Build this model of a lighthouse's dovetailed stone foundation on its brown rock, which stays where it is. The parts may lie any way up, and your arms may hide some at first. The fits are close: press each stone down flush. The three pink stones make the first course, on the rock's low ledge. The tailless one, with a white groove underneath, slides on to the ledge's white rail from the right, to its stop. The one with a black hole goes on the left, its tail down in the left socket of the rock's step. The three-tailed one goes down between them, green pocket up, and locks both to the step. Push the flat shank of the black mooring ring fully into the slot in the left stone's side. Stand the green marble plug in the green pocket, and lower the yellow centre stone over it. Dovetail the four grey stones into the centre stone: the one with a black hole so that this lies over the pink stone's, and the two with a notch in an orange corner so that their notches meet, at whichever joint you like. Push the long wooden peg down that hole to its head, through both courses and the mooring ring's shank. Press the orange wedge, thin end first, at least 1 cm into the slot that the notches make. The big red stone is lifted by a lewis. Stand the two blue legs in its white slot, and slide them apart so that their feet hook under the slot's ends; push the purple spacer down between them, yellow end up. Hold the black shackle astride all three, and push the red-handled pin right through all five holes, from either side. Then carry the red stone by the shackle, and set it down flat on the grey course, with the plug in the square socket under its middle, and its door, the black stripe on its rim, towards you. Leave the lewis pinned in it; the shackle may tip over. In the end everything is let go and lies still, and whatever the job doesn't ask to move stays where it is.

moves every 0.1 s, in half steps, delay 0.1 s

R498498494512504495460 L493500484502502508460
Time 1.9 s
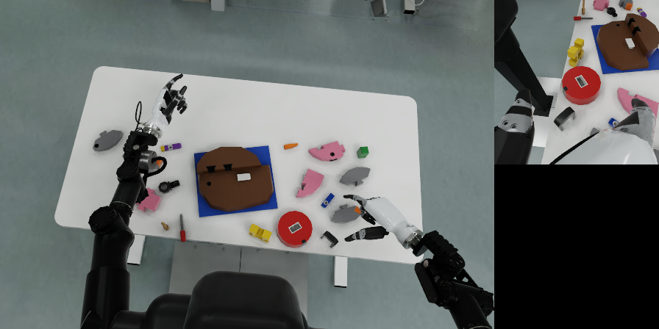C570 R572761310423564496496502600095e614692229 L461756406567452556477559577097e424736296

R493494488521510489460 L486500469507504516460
R491494481527514484476 L465506446510508529474
R491492479535516482493 L455506429512510537490
R493494478529512486500 L442506409517512547500
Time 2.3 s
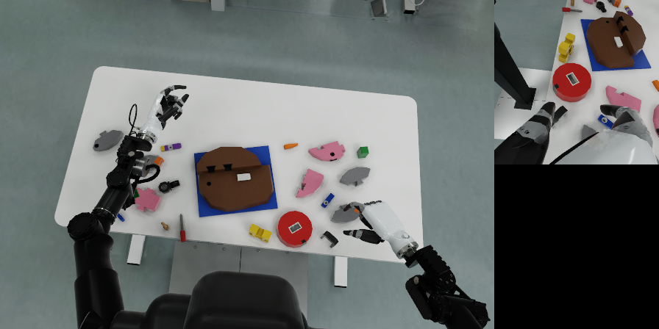C570 R571760309428569510502487599050e613689226 L460756400575457551474553581051e413736293

R493496480519510491500 L439506396521516555500
R495498488515508491500 L433506390522516557500
R495498490512506493500 L433504390519514555500
R498500494506504498500 L435504392519514555500
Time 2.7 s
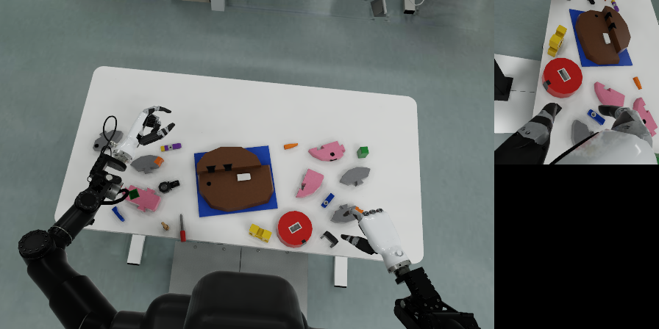C570 R569760304437572528508470595047e611687223 L448757376593486535469525592046e389726278

R495480514510500499500 L435502392522514557500
R495478516510498499500 L435502392522514557500
R498490506 L437502390519516555500
R498494504 L439502390519516555500
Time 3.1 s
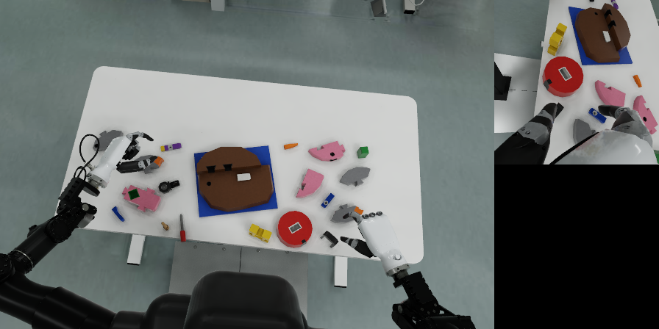C570 R569759305437572531509467594047e611687222 L437758354595521524476498597046e377710263

R502502498 L437502392522514557500
R500496502 L441502397519512553500
L446502401517512549500
L455502421513508541500
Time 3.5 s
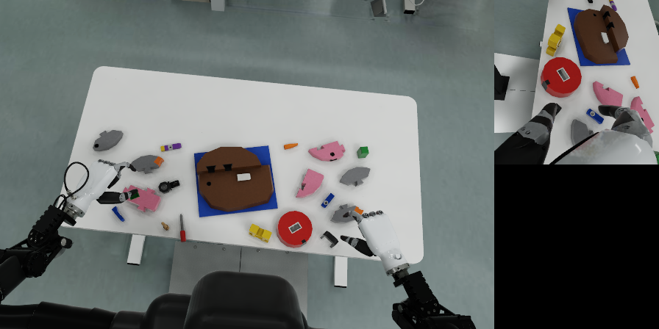C570 R569759305437571531509466594047e611688222 L426758331582553519494475597046e375695248

L460502438510506531500
L471502454507504524500
L480504463505504518500
L486502473505502512500
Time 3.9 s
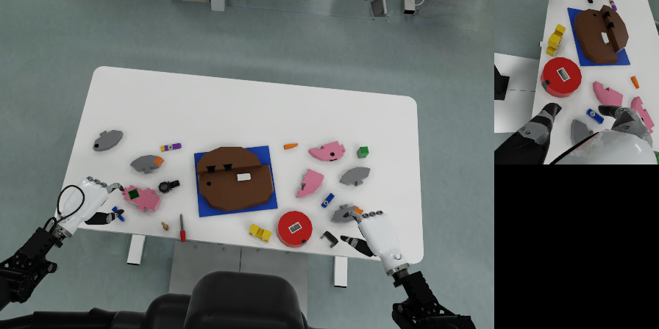C570 R569759305437571531509466594047e611688222 L420759320570569520505468595046e377685239

L487502479503502510500
L493500488500500506500
L498500496
hold
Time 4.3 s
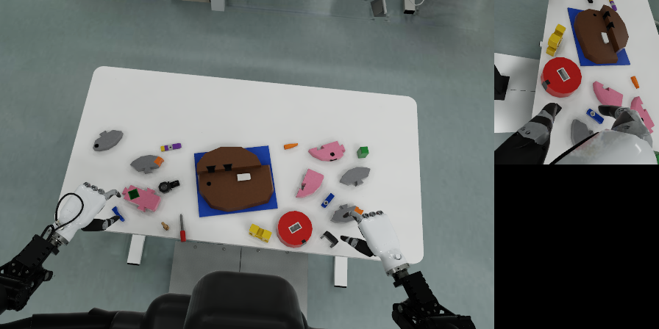C570 R569759305437571531509466594047e611688222 L418759316566572520508466594046e378683237

hold
hold
R495510516501492490524
R490520531501484480524
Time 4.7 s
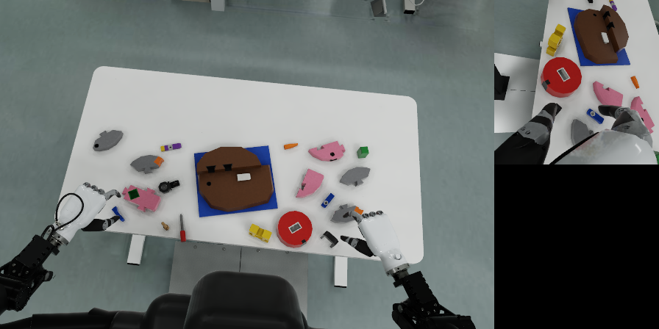C570 R569759305438572531507466594051e612688223 L418759316566572520508467594046e378683237

R475534556502470464511
R468544572505460452500
R458552593506450443500
R452560603506444436500
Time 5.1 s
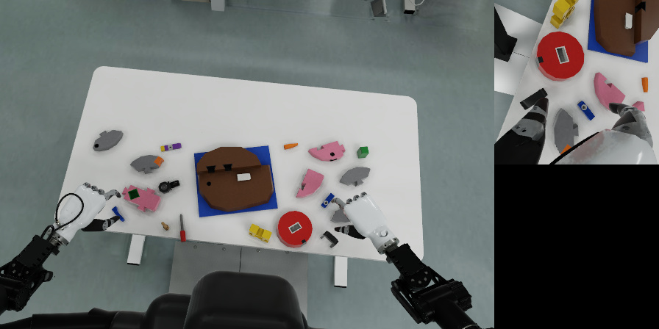C570 R567766314454586522481466592065e614693231 L418759316566572520508467594046e378683237

R445558608506444437500
R442556604504444440500
R447546587505454450500
R452538571505462460500
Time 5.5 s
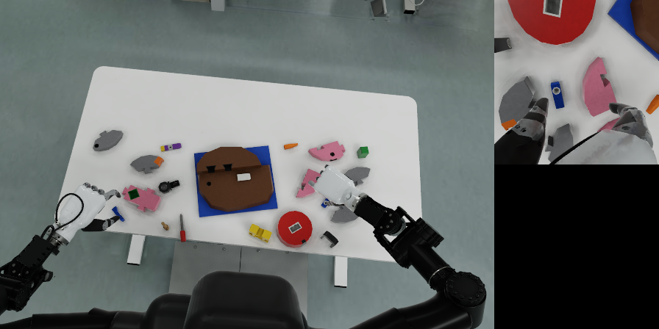C570 R560781337497599513432488572065e608701259 L418759316566572520508467594046e378683237

R469536544502476476500
R478530525501486488500
R491528511500494494500
R494526504
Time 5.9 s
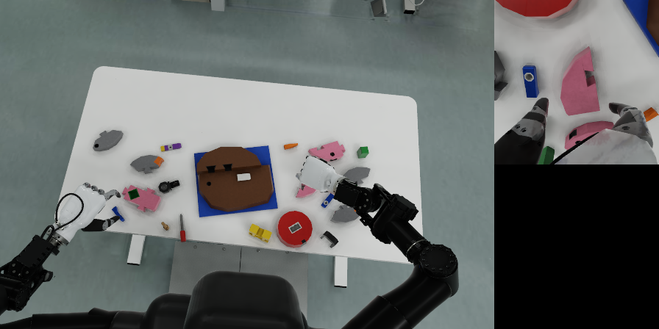C570 R556788345512598516421500561065e601704272 L418759316566572520508467594046e378683237

R496516500
R496508498
R496504498
R498502498
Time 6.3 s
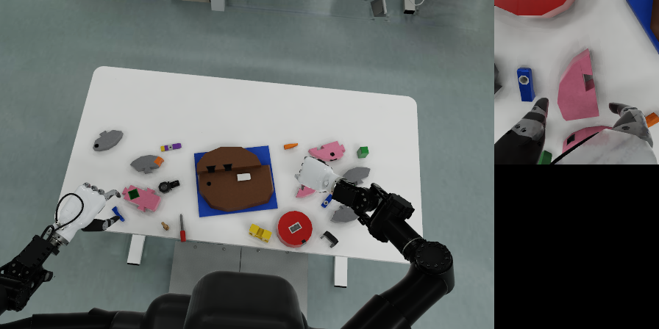C570 R555790346512598516420500560065e600706273 L418759316566572520508467594046e378683237

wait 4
R500514502
R502526504
R504530504
R502528504
R502524504
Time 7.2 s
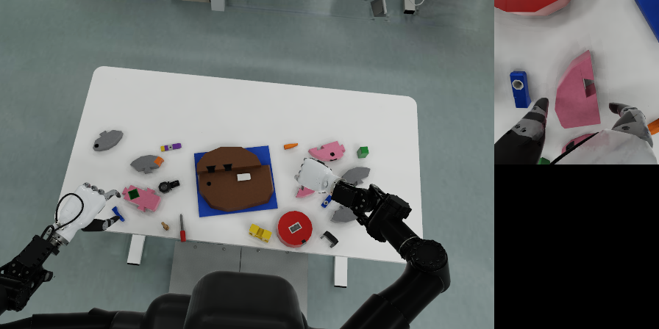C570 R556795347512598516420500560065e599709274 L418759316566572520508467594046e378683237

R502520502
R502512502
R502504500e494494506
Re494492506
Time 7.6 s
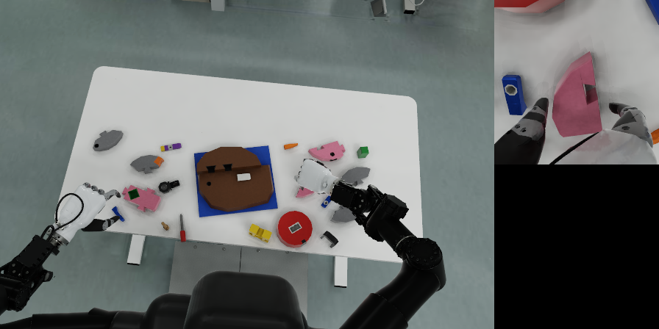C570 R556799346512598515420500560065e598711275 L418759316566572520508467594046e378683237

R496492506
R496496504
hold
hold
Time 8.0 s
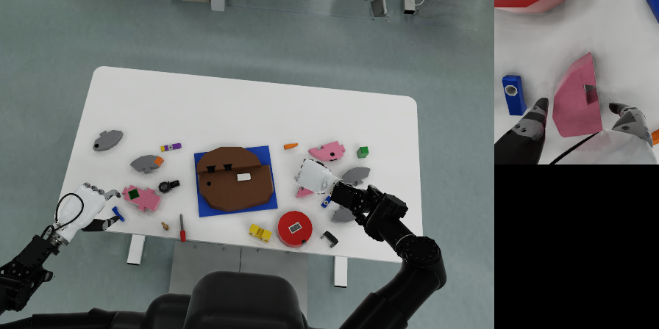C570 R556798347512598516420500560065e597710276 L418759316566572520508467594046e378683237

hold
hold
R500498502500500500460
R500500500500500500460
R500500500500500500460
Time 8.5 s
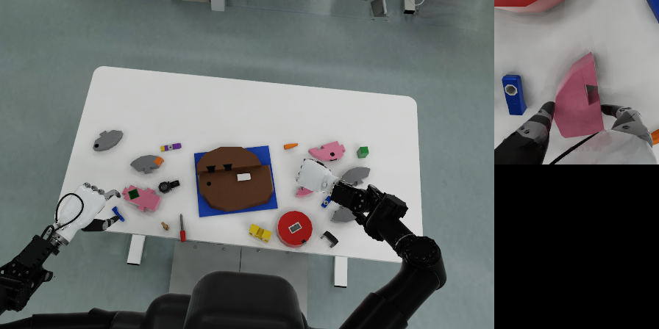C570 R556798347512598516420500560051e597710276 L418759316566572520508467594046e378683237

R500500500500500500460
R500500500500500500460
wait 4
R500482500
R500464500
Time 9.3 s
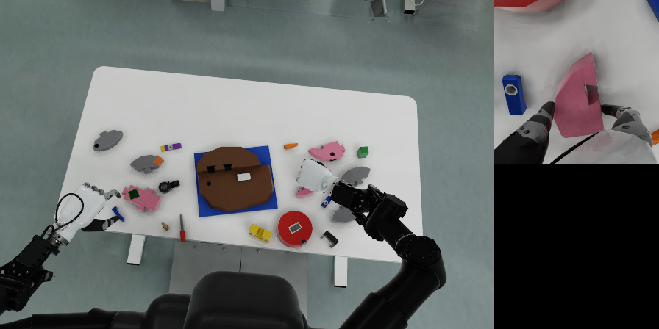C570 R556798347512598516420500560051e597709276 L418759316566572520508467594046e378683237

R486440503500494500490
R472426504502488500490
R438424506504474502490
R414430505502464500490
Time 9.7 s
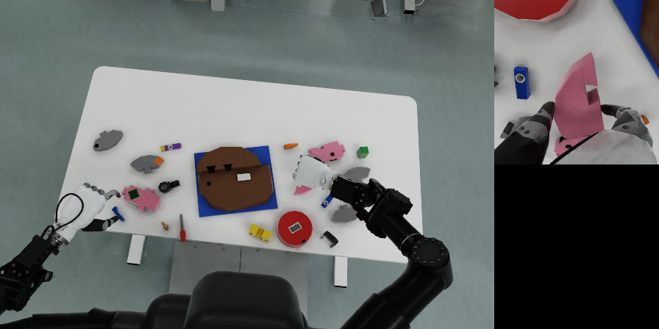C570 R551787346511598516416501554051e597704276 L418759316566572520508467594046e378683237

R392456505502458500490
R384480505502456500490
R402498500500460500490
R418498501500468500490e438496540
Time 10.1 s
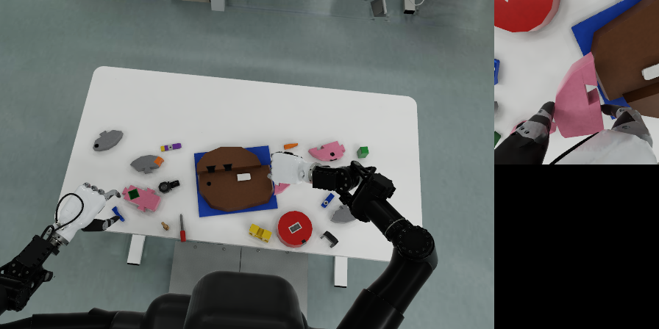C570 R531779346506598519404501528051e589702282 L418759316566572520508467594046e378683237

R440500502500478500490e450492529
R448492505504482500490
R466496502502486500490
R474500500500490500490
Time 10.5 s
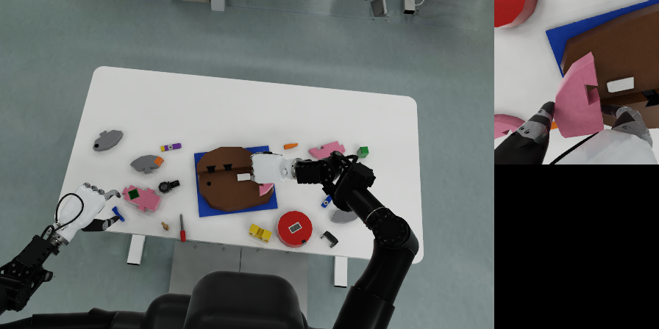C570 R520779347503598520401501512051e580702288 L418759316566572520508467594046e378683237

R484498501
R494498498
hold
hold
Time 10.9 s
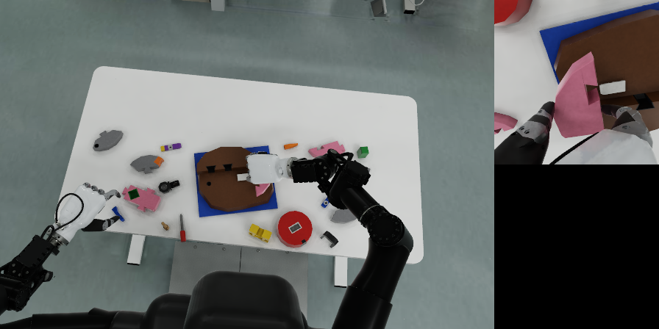C570 R517779347503598520400501509051e578702289 L418759316566572520508467594046e378683237

R500514500
R500530500
R502550500
R500556500502500500490
R494548502
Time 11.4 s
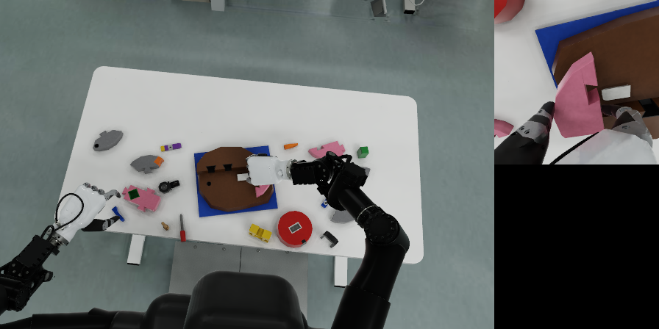C570 R518784347502598521400500509051e577705289 L418759316566572520508467594046e378683237

R490534505
R484518503
R480510495
R482504497e484494505
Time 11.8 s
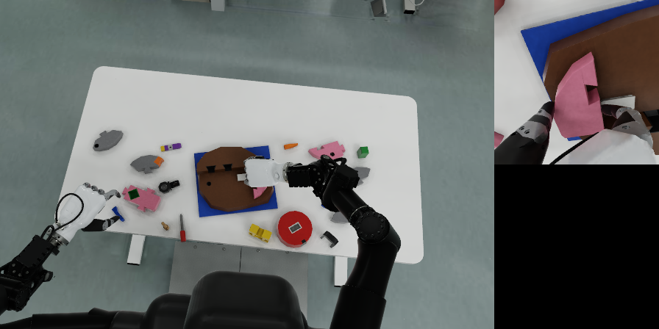C570 R516791348502598521400500509051e574710291 L418759316566572520508467594046e378683237

R484502497e484492505
R488498497
R492500497
R496500498
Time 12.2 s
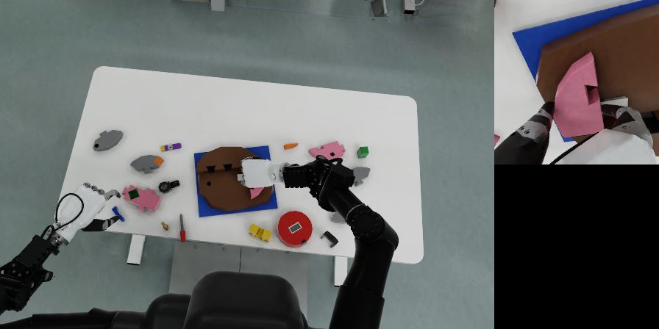C570 R514792348503598521400501510051e572709291 L418759316566572520508467594046e378683237

hold
hold
R488500497
R480500495
R474500496
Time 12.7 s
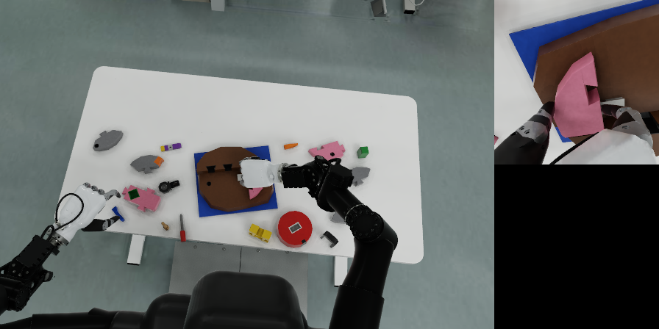C570 R512792348503598521400501510051e572709292 L418759316566572520508467594046e378683237

R474500496
R474500496
R476500496
R478500495
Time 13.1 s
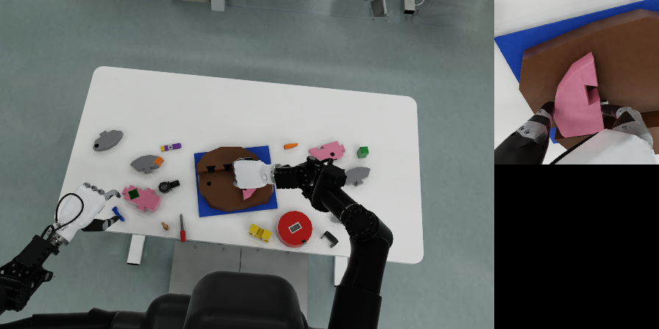C570 R508792347503598521400501510051e569709292 L418759316566572520508467594046e378683237

R480500495502500500490
R488500497
R496500498
R496500498
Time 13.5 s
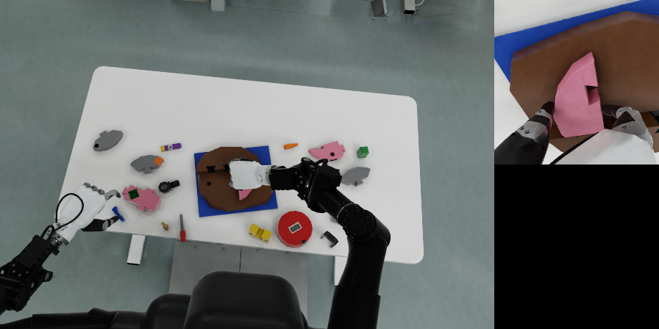C570 R505792347503597522401501510051e568709293 L418759316566572520508467594046e378683237

R496500498
R496500498
R496500498
R496500498
R496500498
R496500498
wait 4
R496500498500498500522
R496500498500498500522
R496500498500500500517
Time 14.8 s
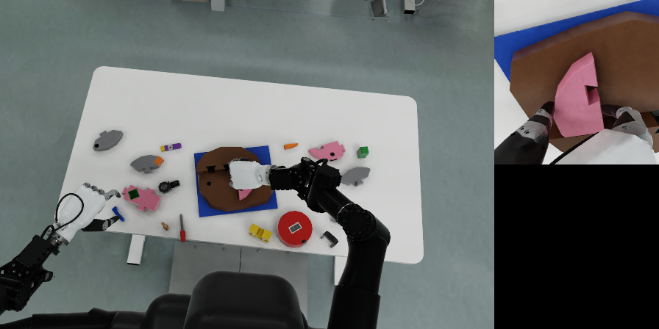C570 R505792347503597522400501509057e568709293 L418759316566572520508467594046e378683237

hold
hold
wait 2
R504482500
R506464500
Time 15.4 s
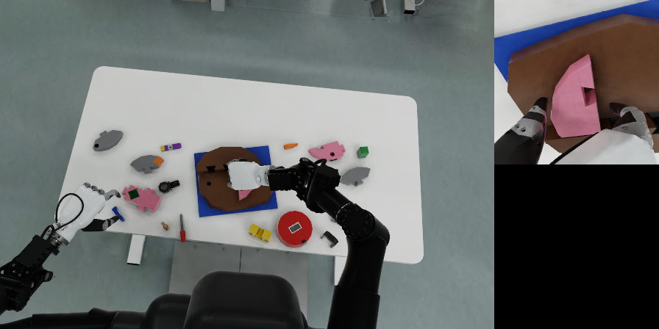C570 R504791346503597522400501509065e568708292 L418759316566572520508467594046e378683237

R535454514500520500500
R564454526500538500500
R597460540500556502500
R615466549500566502500
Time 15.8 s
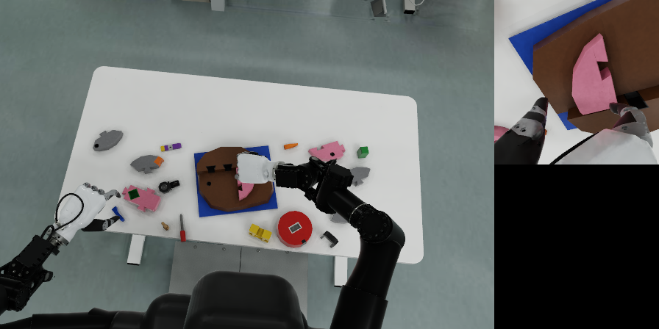C570 R510784348506598521403501523065e574702291 L418759316566572520508467594046e378683237

R625480548500570500500
R623488548500570500500
R623500546500570502500
R623510546500570502500
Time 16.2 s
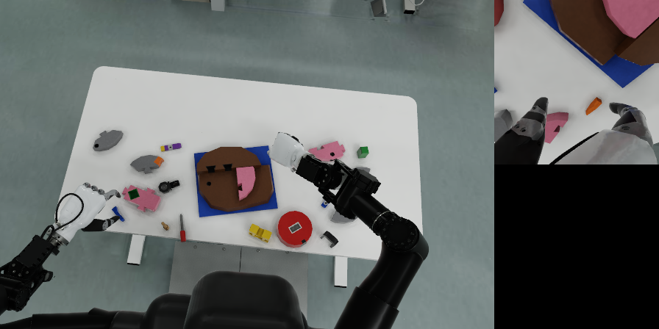C570 R537779360515598515431500572065e584699285 L418759316566572520508467594046e378683237

R619524543498568500500
R611534541498564500500
R584542531498550500500
R564544522498538500500
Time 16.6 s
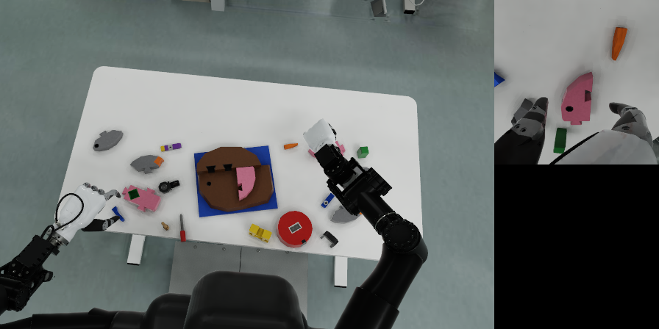C570 R559782370519598507469499595065e586703285 L418759316566572520508467594046e378683237

R537542512498522500500
R522540505498512500500
R510534501
R504528500
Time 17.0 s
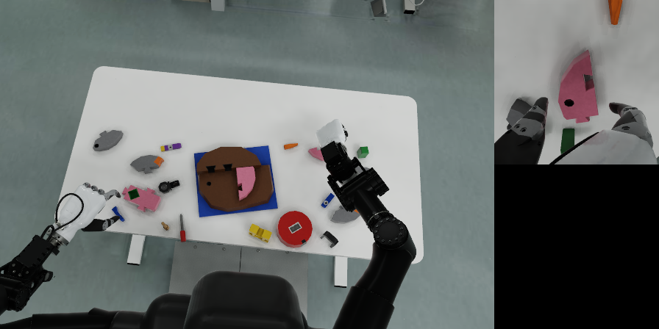C570 R570790374520598503489500599066e582710287 L418759316566572520508467594046e378683237

R500518498
R498510496
R498504498
R498504498
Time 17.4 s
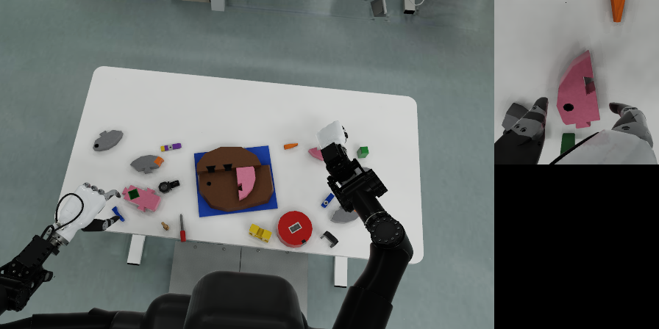C570 R570792374519598502489500599066e582712287 L418759316566572520508467594046e378683237

R498504498
R500504498
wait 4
R504512500
R506526500
R508532500
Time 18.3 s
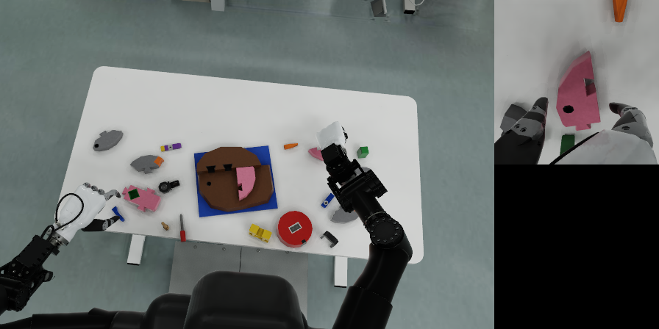C570 R570794374520598503489500599066e581713287 L418759316566572520508467594046e378683237

R506530500
R504524500
R504522498
R502512498
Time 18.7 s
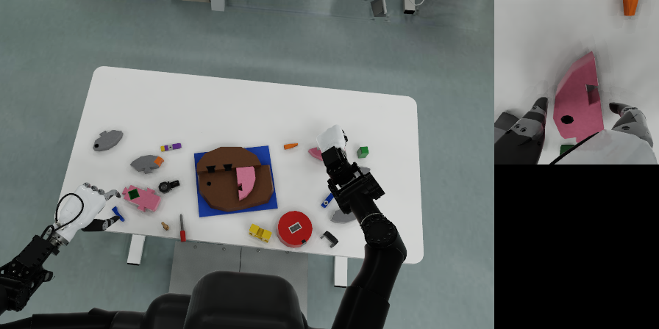C570 R572799374520598502489500599066e580716288 L418759316566572520508467594046e378683237

R500504500
hold
hold
hold
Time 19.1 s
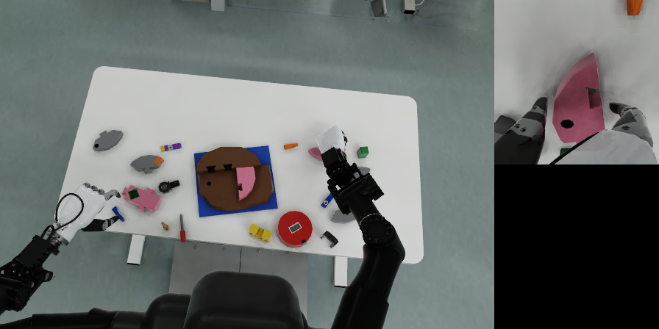C570 R572800374520598502489500599066e579717288 L418759316566572520508467594046e378683237

hold
R502500500500502500460
R502500500500502500460
R500500500500500500460
R500500500500500500460
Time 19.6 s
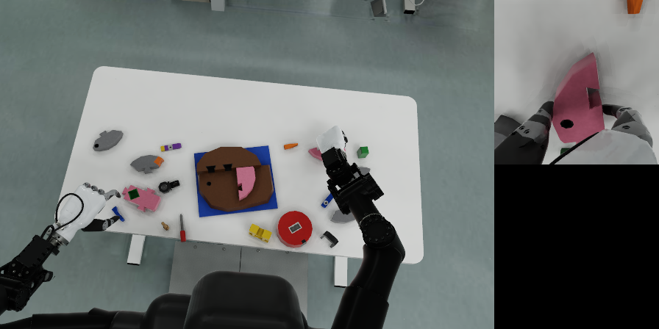C570 R572800374520598502489500599052e579717288 L418759316566572520508467594046e378683237

R500500500500500500460
hold
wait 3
R500480500 L517498509502502496527
R500462500 L533498516501504492527
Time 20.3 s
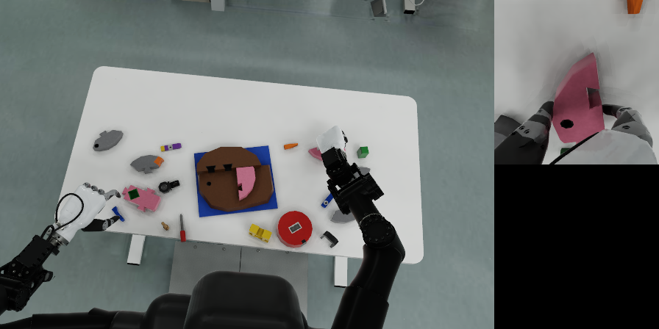C570 R572800373520598502489501599052e580717287 L418759316566572520508466594051e378683238

R482440497505500518490 L564496530501508486513
R461430488506500536490 L583494541503510480500
R442424476508498558490 L605492550504514474500
R426422469511498573490 L618492555504514474500
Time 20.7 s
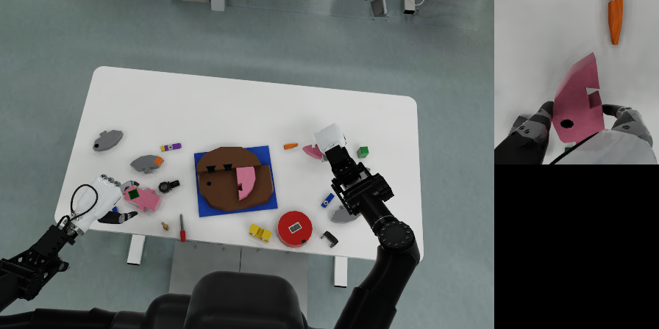C570 R565791371506600503488498599052e586711285 L429758322573566518509465593066e376689242

R428428462509498578490 L626490556504516472500
R425434459507498580490 L626490556504516470500
R421438457507498580490 L624492558502516470500
R417442455507496580490 L626492556502516472500
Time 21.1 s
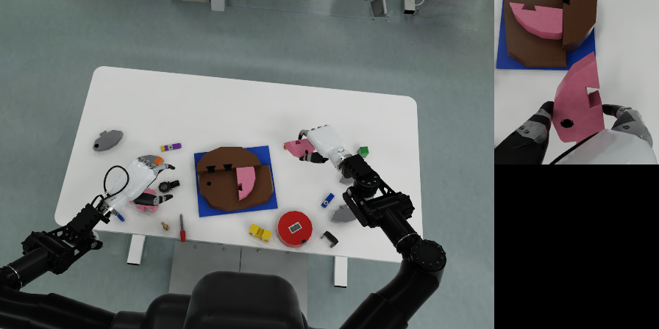C570 R545773365449585510491483598052e598711275 L452757333586550512510461591066e375706258

R417446455505496578490 L628490554504516472500
R415450457505496576490 L628490554504516472500e567602574
R424462463504496564490 L626490552504516472500e580602565
R434474468501496552490 L619496549500514472500
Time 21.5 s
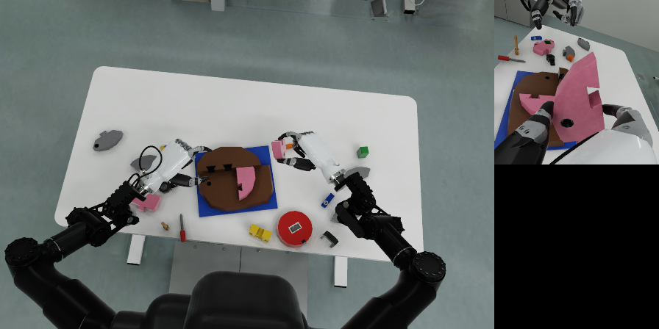C570 R528756358410541513501473596052e600722270 L476755346594533504512456589066e385724275

R450480477502496538490 L601496538500512476500
R461486480502496528490 L584492531503510482500
R475488490501500520490 L563496520501506488500
R479490491501500516490 L551496509500502494500e545532507
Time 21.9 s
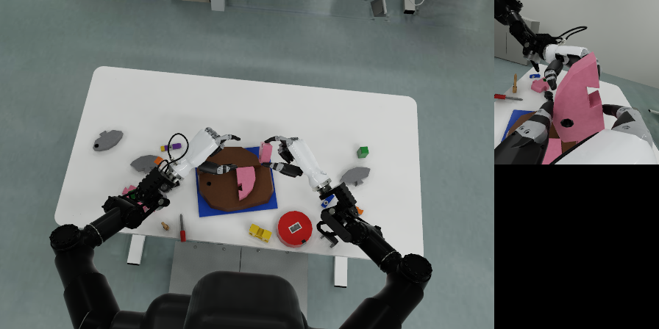C570 R517751353401511511508472596052e597732269 L497756355599516496511453588066e403739285

R488492495500498508490e493524490 L536498502e528528498
R494498496e497520490 L526502500
R500508498 L514502499
R500504498 L506500500
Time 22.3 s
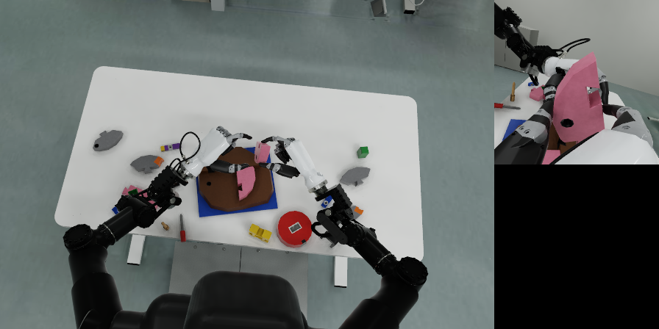C570 R515749352401506511509472596052e595736268 L503755356599514495511453588066e409743286

hold
hold
L512502501
L522506503
L528506500
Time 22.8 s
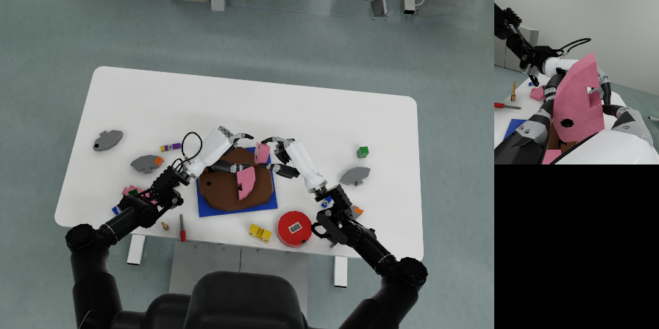C570 R515750352401506511508472596052e595736268 L505756356599514495511453588066e410743287

L526504498498502498500
L522500499
L518500499e516516495
L510500497e510516493
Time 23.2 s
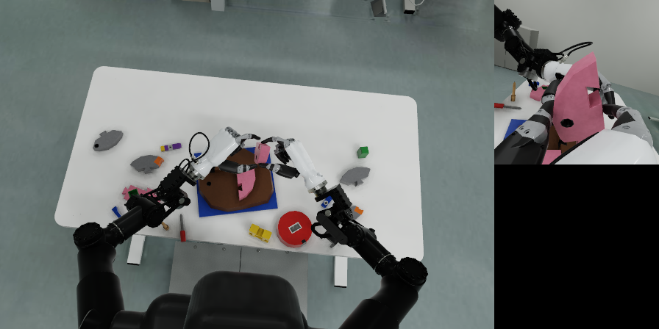C570 R515749352401506511508472596052e595736268 L510757356599514494511454588066e414744287

hold
hold
hold
L502500500500500500460
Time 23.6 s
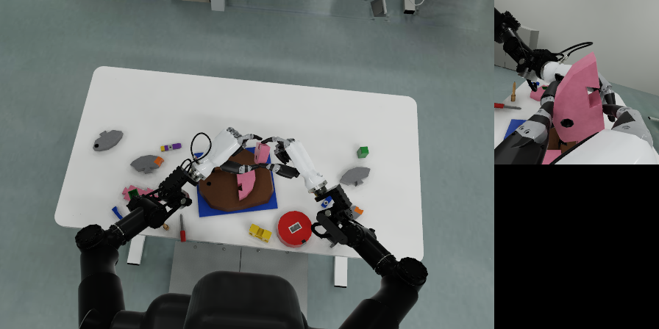C570 R515749352401506511508472596052e595736268 L510757355599513494511454588066e414746287

L502500500500500500460
L500500500500500500460
L500500500500500500460
L500500500500500500460
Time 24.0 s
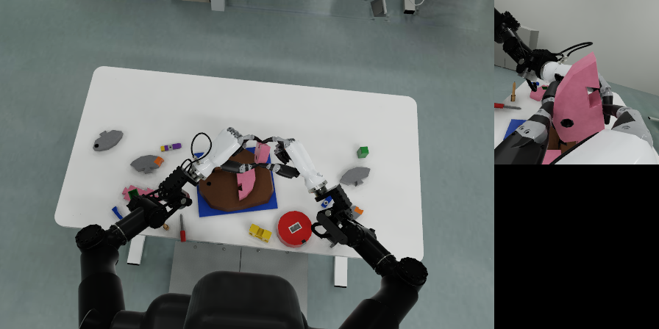C570 R515749352401506511509472596052e595736268 L511757355599514494511454588055e415746287

hold
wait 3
R498500500500500500515
R498500500500500500515
R500500500500500500512
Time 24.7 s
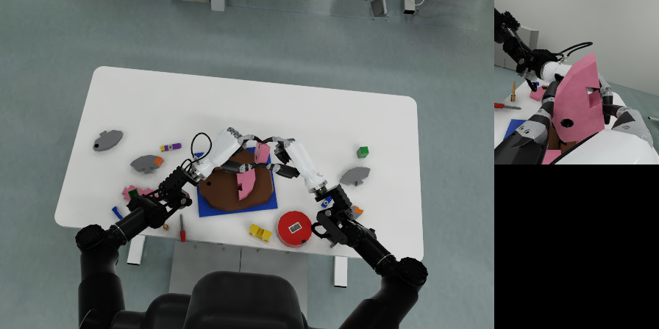C570 R515749352401506511508472596054e595736268 L511757355599514494511454588055e415746287

R500500500500500500505
hold
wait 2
R518500499
R534498496
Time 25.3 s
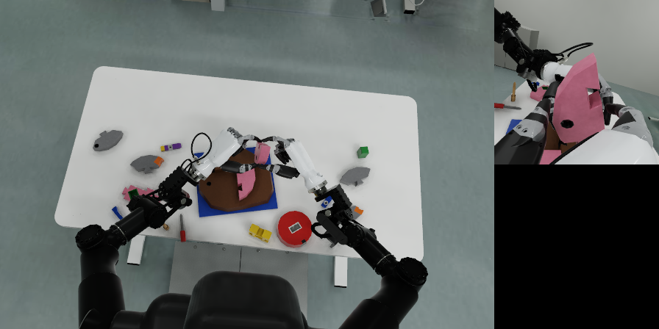C570 R515749352401506511508472596059e595736268 L511757355599514494511454588055e415746287

R557504482500506492500
R570508466499508484500
R585514443498510472500 L490504501507506510490
R592518428498512464500 L482506499511512521490e484484505
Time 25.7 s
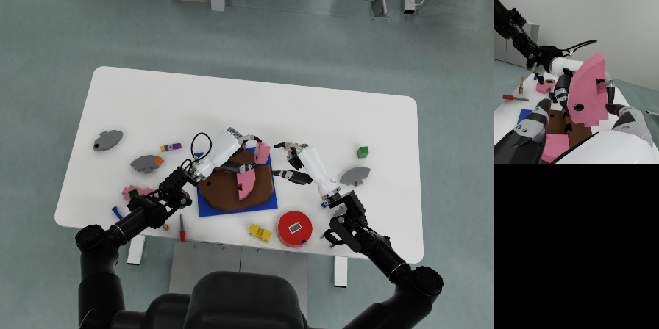C570 R525750346402513513508472595059e603730260 L510757355599515494513453588055e414745287

R599518422499514460500e560422404 L464510500520518537490e471462512
R601518420499516460500e546416401 L454510499527524544490
R601526414496516460500 L440516502534532560490
R601522414497516458500 L432518500538538570490
